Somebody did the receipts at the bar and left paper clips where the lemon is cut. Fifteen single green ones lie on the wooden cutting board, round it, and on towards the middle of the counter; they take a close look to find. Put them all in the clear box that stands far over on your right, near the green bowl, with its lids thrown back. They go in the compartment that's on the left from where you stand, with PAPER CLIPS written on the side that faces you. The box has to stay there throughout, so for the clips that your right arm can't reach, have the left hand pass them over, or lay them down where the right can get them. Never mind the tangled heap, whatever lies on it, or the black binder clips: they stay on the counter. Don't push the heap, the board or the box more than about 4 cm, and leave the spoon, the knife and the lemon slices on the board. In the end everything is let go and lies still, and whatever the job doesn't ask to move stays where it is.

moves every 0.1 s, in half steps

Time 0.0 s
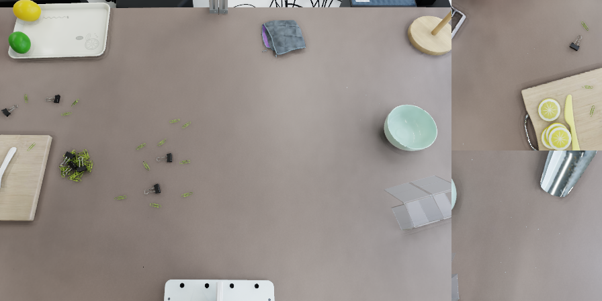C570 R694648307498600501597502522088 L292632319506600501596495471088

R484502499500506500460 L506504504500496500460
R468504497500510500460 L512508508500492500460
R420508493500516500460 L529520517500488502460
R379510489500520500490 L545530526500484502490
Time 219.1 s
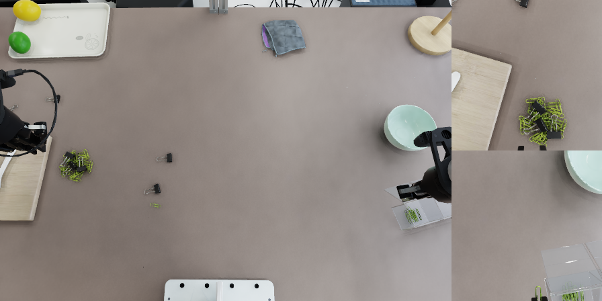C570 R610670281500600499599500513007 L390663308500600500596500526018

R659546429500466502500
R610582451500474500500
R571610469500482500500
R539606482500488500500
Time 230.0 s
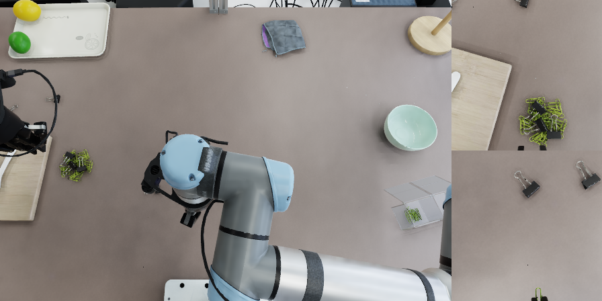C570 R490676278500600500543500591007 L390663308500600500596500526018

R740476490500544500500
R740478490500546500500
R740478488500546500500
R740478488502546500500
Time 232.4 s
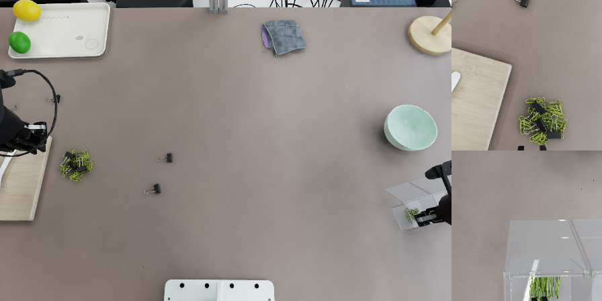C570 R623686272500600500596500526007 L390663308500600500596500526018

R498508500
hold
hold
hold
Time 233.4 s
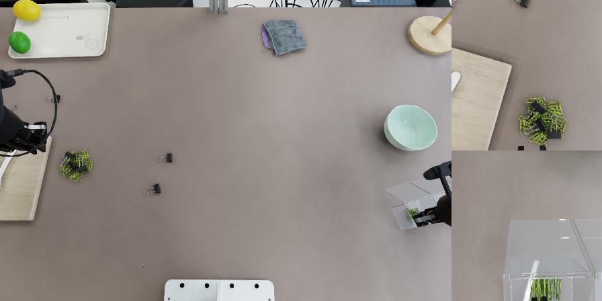C570 R623687272500600500597500526012 L390663308500600500596500526018

R500472502500500500511
R500436500
R504402498
R511386482
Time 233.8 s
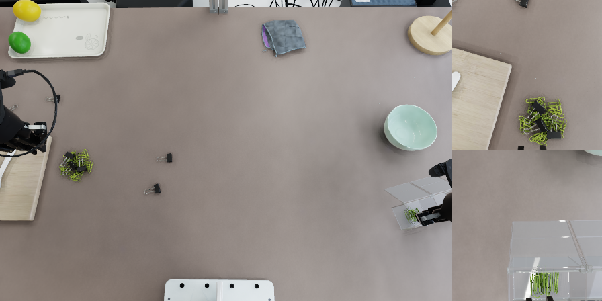C570 R623683272500600500597500526018 L390663308500600500596500526018

R519378463
R528400441
R535424423
R533450427
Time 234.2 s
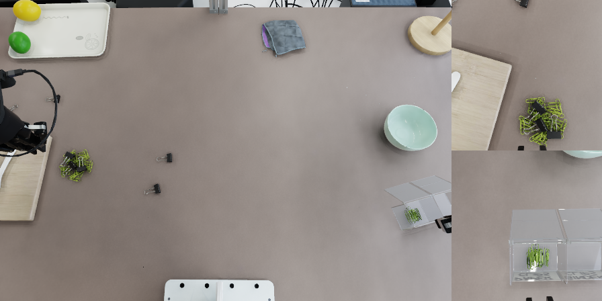C570 R625668266500600500597500526018 L390663308500600500596500526018

R527470437
R518482457
R511490474
R507496486
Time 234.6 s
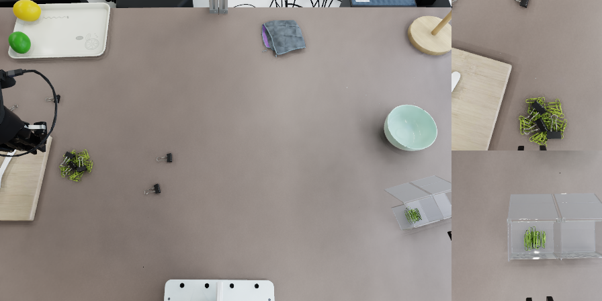C570 R628665260500600500597500526018 L390663308500600500596500526018

R504498492
R504500496
hold
hold
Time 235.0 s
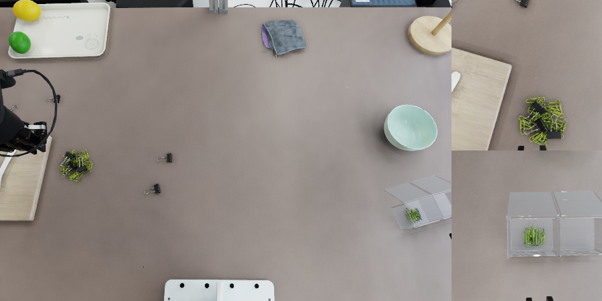C570 R628665259500600500597500526018 L390663308500600500596500526018

hold
hold
hold
hold
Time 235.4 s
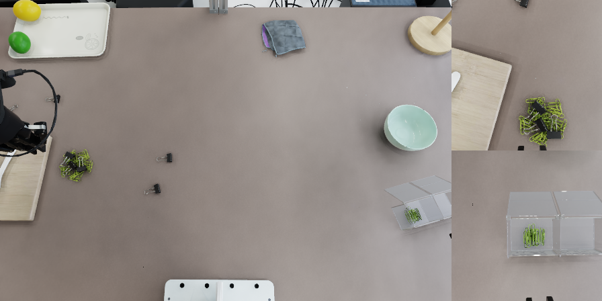C570 R628665259500600500597500526018 L390663308500600500596500526018

hold
hold
hold
hold
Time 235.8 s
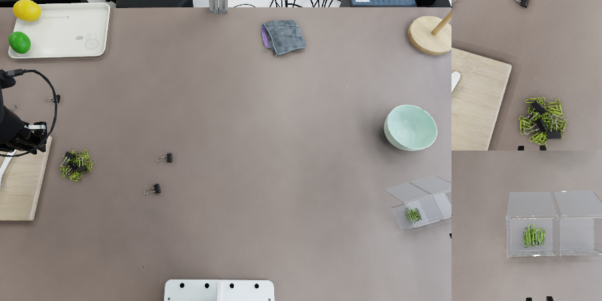C570 R628665259500600500597500526018 L390663308500600500596500526018

hold
hold
hold
hold
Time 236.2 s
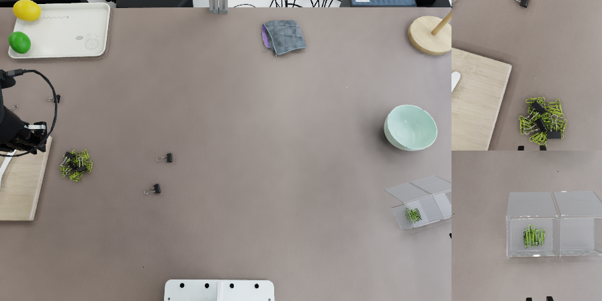C570 R628665259500600500597500526018 L390663308500600500596500526018

done
